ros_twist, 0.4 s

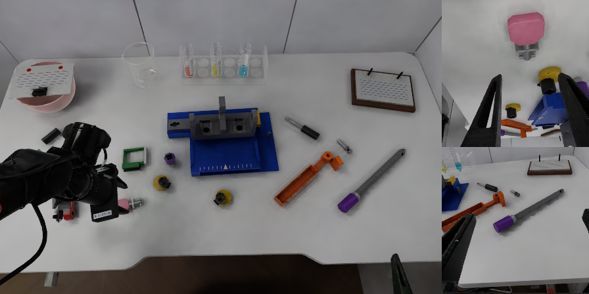R 129 -330 146, 100 -1 -5, -1 -100 -4, 94. L 274 220 59, 11 -26 -96, 98 16 7, 48. Camera 68 17 696, 46 -1 -89, -1 -100 0

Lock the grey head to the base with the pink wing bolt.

right_twist: {linear: {x: 0.000, y: 0.000, z: 0.000}, angular: {x: 0.00, y: 0.00, z: 0.00}}
right_gripper: {position: 0.094}
left_twist: {linear: {x: -0.012, y: 0.027, z: -0.010}, angular: {x: -0.10, y: 0.08, z: 0.08}}
left_gripper: {position: 0.048}
